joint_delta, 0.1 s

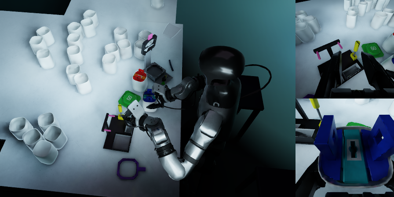R joints -15 -20 32 -28 42 45 -39, 293 -42 59, 81 24 -53, 28 -96 0, 71. L joints -26 59 -4 -36 -83 51 35, 332 127 174, 85 -30 -43, -34 -94 0, 36. Camera 58 608 1090, 20 -53 -83, -94 -35 0

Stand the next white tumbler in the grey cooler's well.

R543478429383568556431488 L500500500500500500500501
